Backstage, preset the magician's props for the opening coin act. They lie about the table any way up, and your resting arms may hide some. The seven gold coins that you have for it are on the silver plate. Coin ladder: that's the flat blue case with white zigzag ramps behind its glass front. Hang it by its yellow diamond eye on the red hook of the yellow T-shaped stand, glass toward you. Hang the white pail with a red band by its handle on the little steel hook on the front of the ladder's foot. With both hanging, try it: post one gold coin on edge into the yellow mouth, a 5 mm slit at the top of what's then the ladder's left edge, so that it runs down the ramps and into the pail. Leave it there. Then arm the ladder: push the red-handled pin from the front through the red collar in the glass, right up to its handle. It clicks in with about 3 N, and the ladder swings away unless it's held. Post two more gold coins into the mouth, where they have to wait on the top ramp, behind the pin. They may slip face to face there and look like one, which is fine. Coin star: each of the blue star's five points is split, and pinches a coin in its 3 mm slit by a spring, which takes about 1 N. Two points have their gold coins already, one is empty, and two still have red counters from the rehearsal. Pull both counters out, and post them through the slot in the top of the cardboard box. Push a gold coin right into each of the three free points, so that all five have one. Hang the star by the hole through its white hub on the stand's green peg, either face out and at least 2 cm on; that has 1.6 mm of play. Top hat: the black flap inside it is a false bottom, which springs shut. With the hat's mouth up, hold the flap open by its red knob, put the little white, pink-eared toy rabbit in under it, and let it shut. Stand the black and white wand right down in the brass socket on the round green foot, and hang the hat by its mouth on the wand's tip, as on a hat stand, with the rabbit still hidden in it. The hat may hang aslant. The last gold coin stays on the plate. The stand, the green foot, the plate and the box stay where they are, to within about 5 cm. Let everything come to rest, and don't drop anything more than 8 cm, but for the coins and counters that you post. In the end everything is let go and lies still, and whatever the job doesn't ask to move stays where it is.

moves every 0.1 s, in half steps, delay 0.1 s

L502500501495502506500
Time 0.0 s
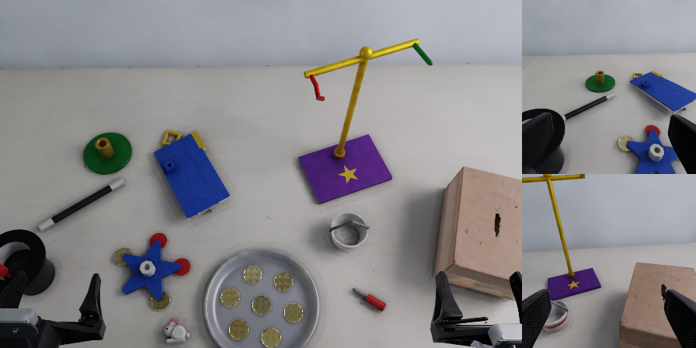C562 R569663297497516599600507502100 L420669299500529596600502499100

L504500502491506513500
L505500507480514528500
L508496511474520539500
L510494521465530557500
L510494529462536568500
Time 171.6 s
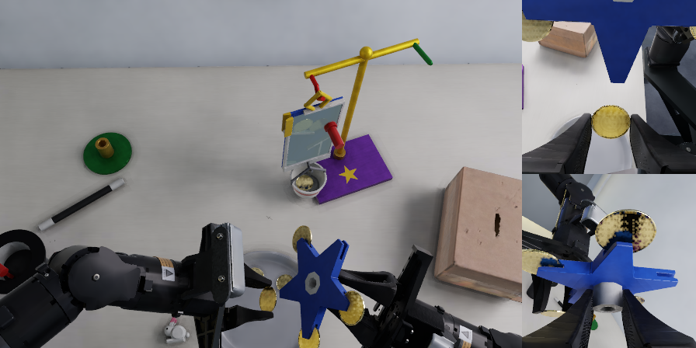C562 R511631286409482537540443571024 L496649286578562504505500400032

L500476491501504494490
L501476489501504494490
L502480492503502495490
L502486496
L501492498
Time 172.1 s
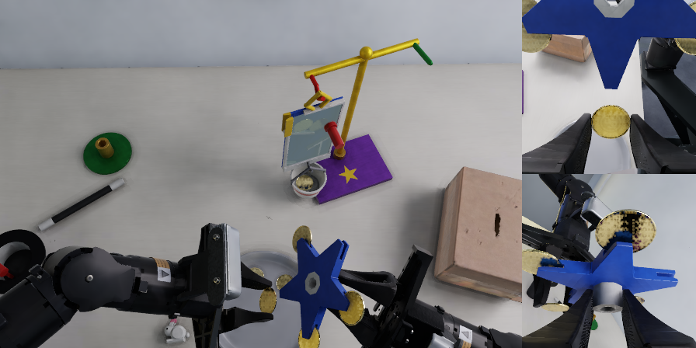C562 R511631286409482537540443571024 L496646285580560504504501400032

hold
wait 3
L502498501
L502496501
L504492500500502500490
L505492498
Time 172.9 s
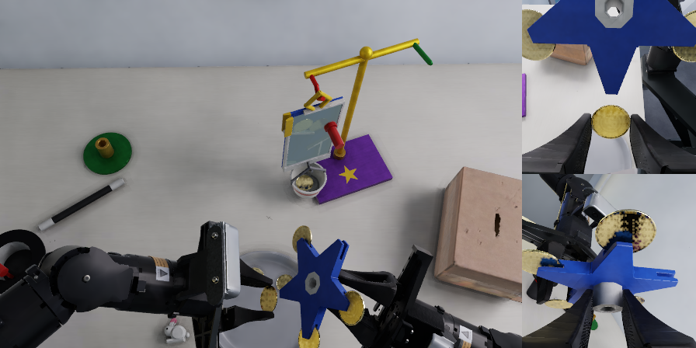C562 R511631286409482537540443571024 L497644285580559504504502400032

L507492499
L509492500
L509496500
L509500500
L508502502
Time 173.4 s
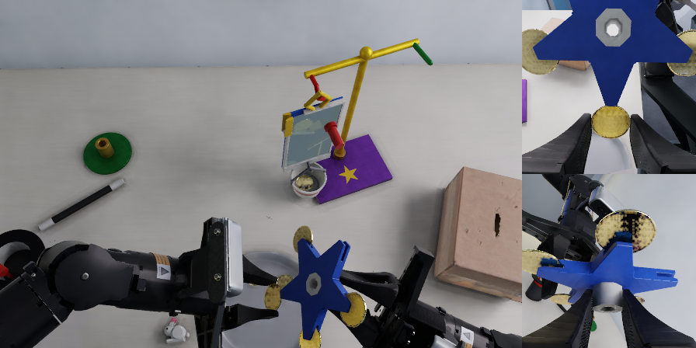C562 R511630285409481537541442571024 L498642284580559503503501400032

L505500503
L504502502
L503504504
L503504504
L503504504
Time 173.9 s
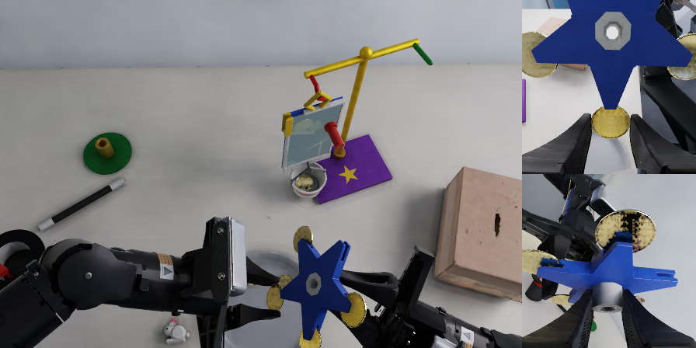C562 R511630285409481537541442571024 L498642284580559503503501400032

L501504503
L501504503
L501504503
L500504500
hold
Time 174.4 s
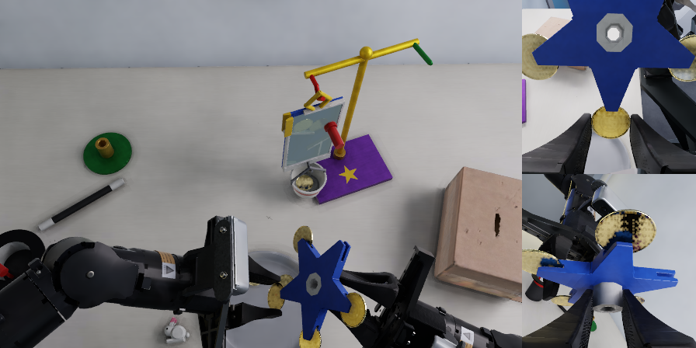C562 R511630285409481537541442571024 L499642285580560503503501400032

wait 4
L500498500
hold
L500494500501502498490
L501492498
L501488498
L502486496
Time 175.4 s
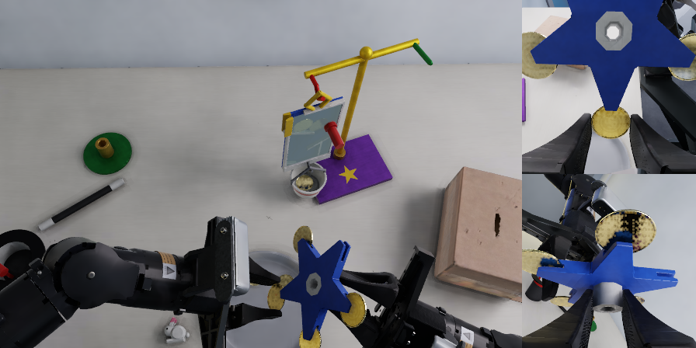C562 R511630285409481537541442571024 L499641285580560503503501400032

L504482497
L504482497
L505478498
L508474497
L508476497
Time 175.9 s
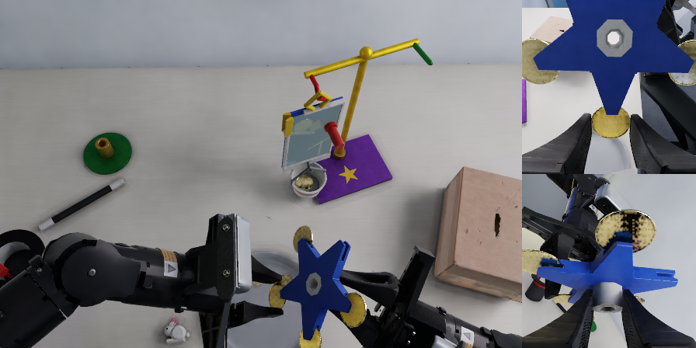C562 R511630285409481537541442571024 L499640285579561503502501400032

L510476498
L510476498
L508478497
L505480498
L504482497
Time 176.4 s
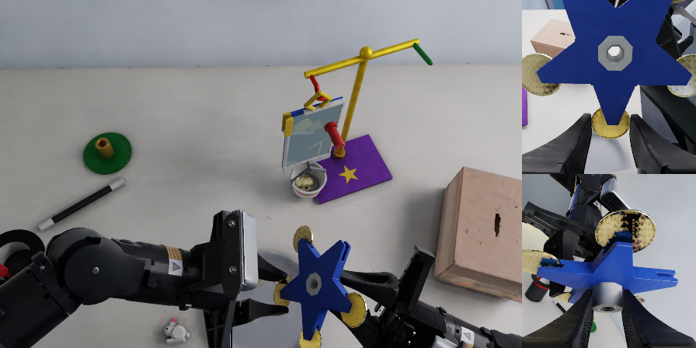C562 R511630285409481537541442571024 L500639285579561503502501400032

L504482497
L505482498
L505482498
L504484497
L504486497
L504486497
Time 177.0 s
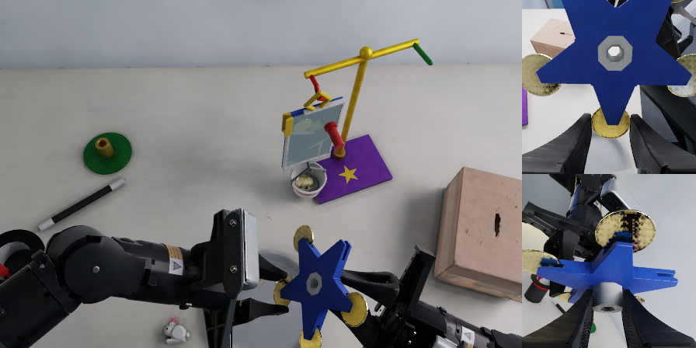C562 R511630285409480537541443571024 L500638285579561503502501400032

L504488497
L504490497
R500504500 L503490499
R500506500 L503490499
R500506500 L503492499
R498506499 L503494499
R498506499 L503494499
R500508500 L501500498
R499508502 L500506500
R499508502 L497512501
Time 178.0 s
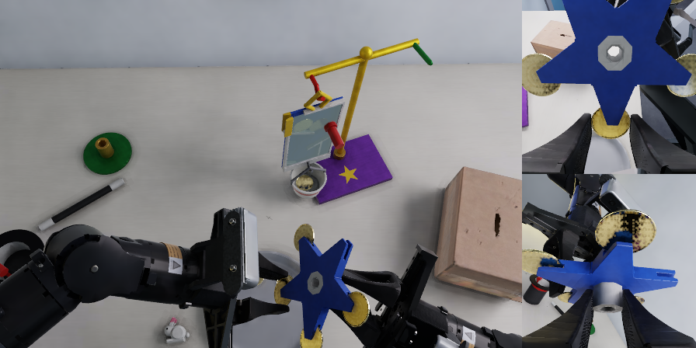C562 R511629285409480537542443571024 L501637285579561502502502400032

R500508500 L497518501
R499508502 L497518501500500500514
R498508499 L497516501501500503514
R498506499 L495516502501498503509
R501496498 L491522505501498507500
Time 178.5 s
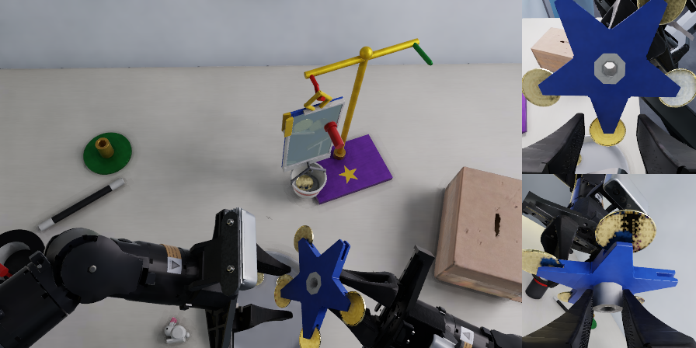C562 R511632286409484539541442571024 L502636285582557503502502400045

R500488496 L489526504500498509500
R500488496 L489528504500500509500
R500490496 L491528505500500509500
R500490496 L492524503498500508500
R499492497 L494518504
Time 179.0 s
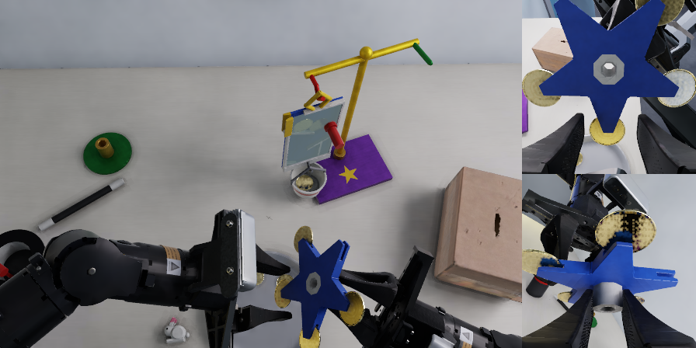C562 R511631285409483538540442571024 L501637285581559503502502400045

R500494500 L496512503
R500494500 L498510499
L498508499
L498504499
hold
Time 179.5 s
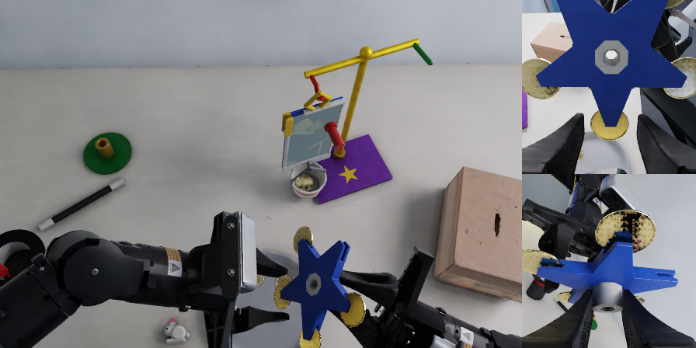C562 R511631285409482538541443571024 L501639285580560502502502400045

hold
hold
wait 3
L496494500
L491490500
L481492506504502502500
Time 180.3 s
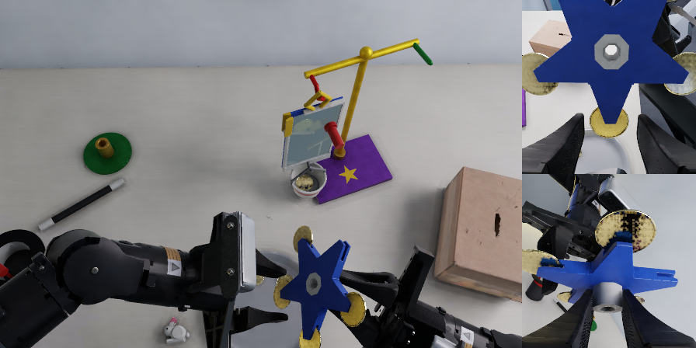C562 R511630285409482537541443571024 L500639285579561502502501400045

L474492512509502504500
L471510528517506515500
L468528542522510522500
L469564563530518535500
L473596578533524545500
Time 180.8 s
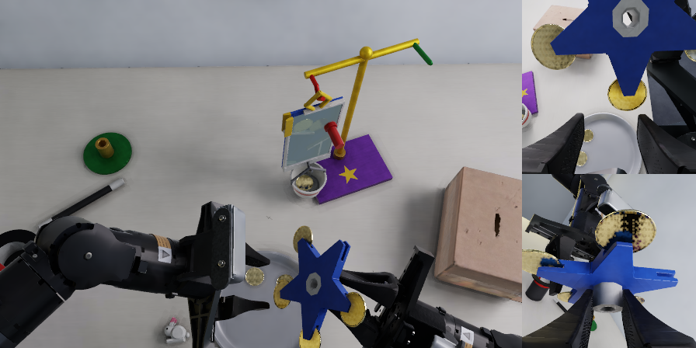C562 R511630285409482537541443571024 L494645291571570504497510401045

L469618585536534553500
L466624588539538557500
L460624590539546557500
L457624588537550556500
L461620579532558553500
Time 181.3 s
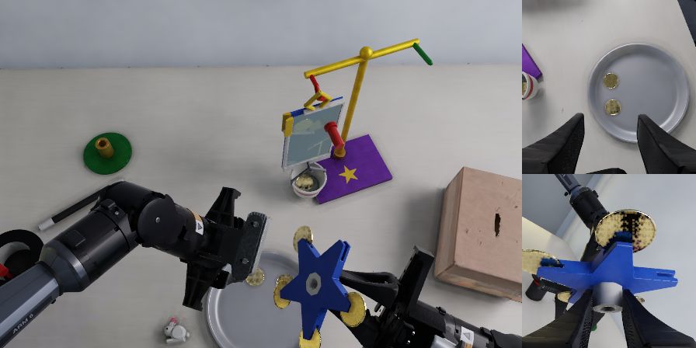C562 R511631285409482537541443571024 L484676308535594505457521412045

L466618570525562553500
R496524500505498489490 L492608547517564546500
R490546502511498477490 L514602529509564540500
R483594494522490455490 L543584503503556530500
R479632488529484436490 L557570488500546522500
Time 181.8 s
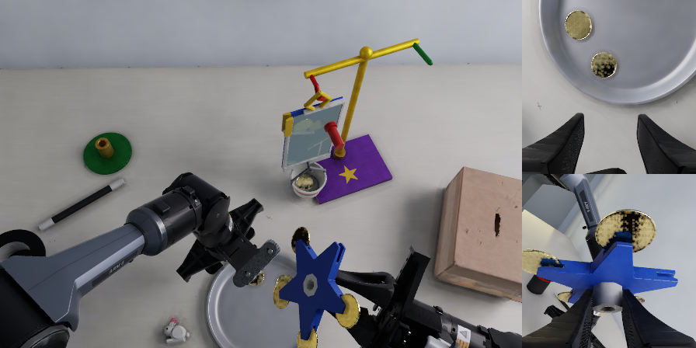C562 R510636286407489536534435568024 L482698315507600502423507437045

R485628481527482440490 L553546484498532513500
R491606478521482452490 L544528484498522508500
R497564487510490471490 L525512490500514504500
R501536494503496486490 L513502495502508501500
R504520497498498495490 L505496498
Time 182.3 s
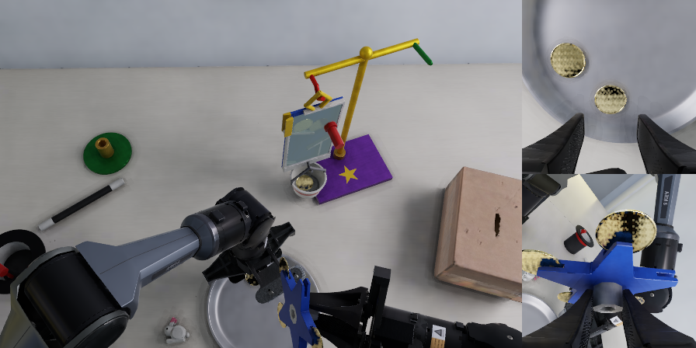C562 R508653283405512527506419558024 L489706312501600500414501448045

R503514499 L505496498
R502512496 L504496500
R501510494 L504496500
R501508494 L504496500
R500504496 L504496500
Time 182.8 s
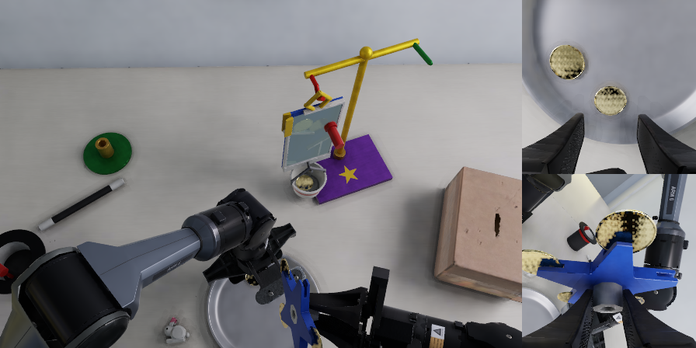C562 R508654283405514526505419559024 L490706312501600500414501449045

L504496500
L504496502
L504496502
L501496503
L501496503
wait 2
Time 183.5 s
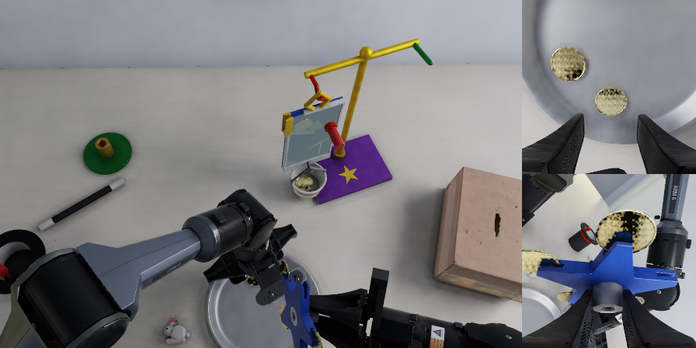C562 R508654283404514526505420559024 L490705312501600500413501450045

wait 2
L500508500
L501518498
L502534496
L499550493
L495552488496500504500
L492544489496500504500
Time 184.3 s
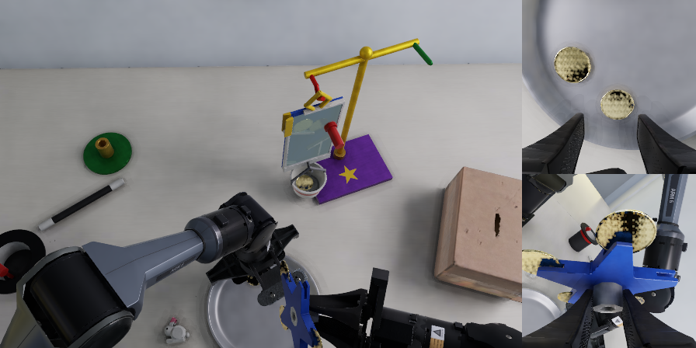C562 R508654283404514526505420559024 L491709312502600502413503450045

L494528490
L494520490
L494516490
L492516489496500504500
L492516489496500504500
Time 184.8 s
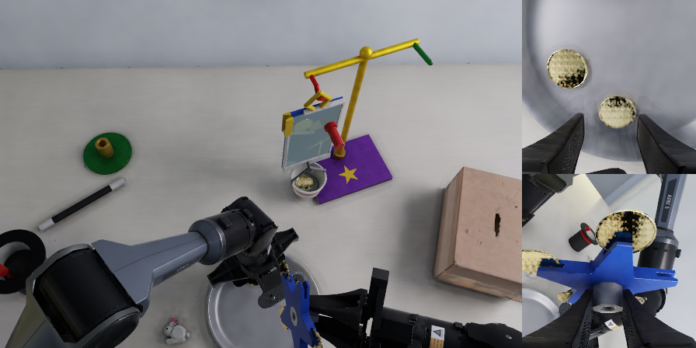C562 R508654283404514526505420559024 L491711312502600502413503450045

L492514489496500504500
L493512492
L496508496
L497504496
hold
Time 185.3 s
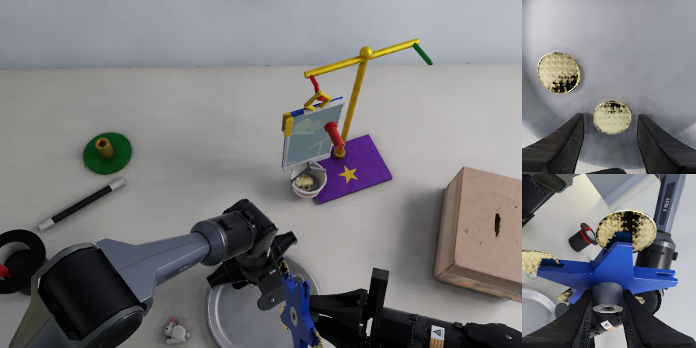C562 R508654283404514526505420559024 L490713312501600500413501450045

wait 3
L502502501
L502504501
L502506501
L502508501
L500506500
hold
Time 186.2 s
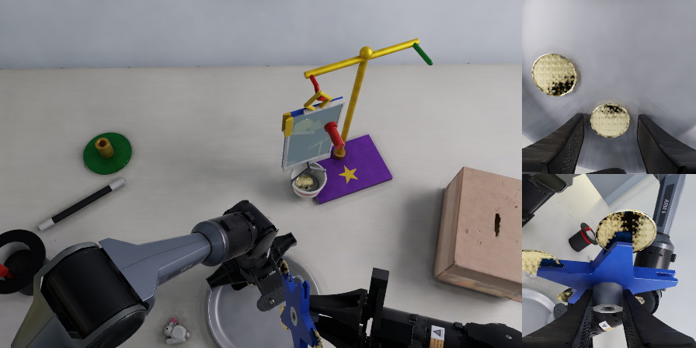C562 R508654283404514526505420559024 L490714311500600500413500450045

hold
hold
L500502500500500500479
L500502500500500500479
L498502499500498500490
L497502496499500502493
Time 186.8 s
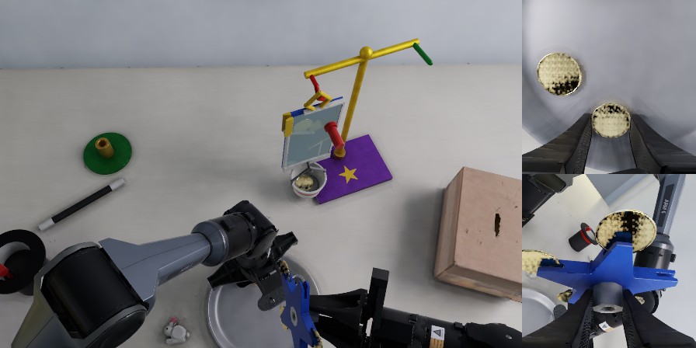C562 R508654283404514526505420559024 L491714312501600501413502450032

L497502496499500502493
L497502496499500502493
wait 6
L498494499
L498488499
L498470504503500499490
L497450510505502498490
L494424539520504492490
L494406566533506487490
L487392598553510479490
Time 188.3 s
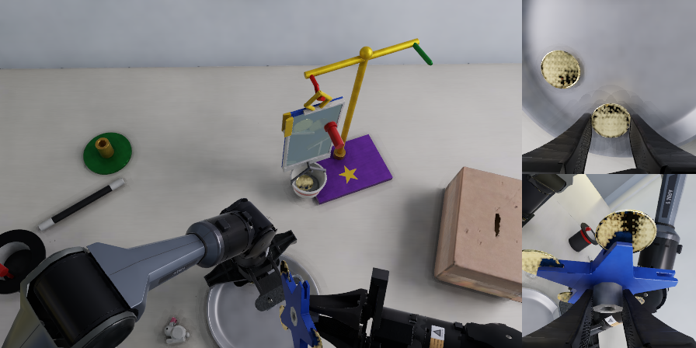C562 R508654283404514526505420559024 L489706313502600506412505453032

L482384623566512475490
L483366630578518469490
L486352627583524467490
L501336601584532466490
L516328577584538466490
